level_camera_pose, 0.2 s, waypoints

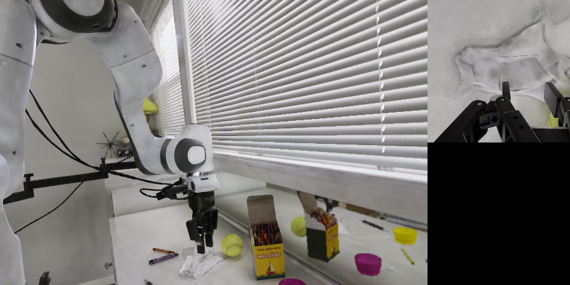R -56 339 788, -2 100 -3, 47 4 88, 44. Camera 391, -1 6 100, 100 9 0
R486585447498600497547504588044

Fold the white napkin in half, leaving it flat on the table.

R486585447499600497547503588045
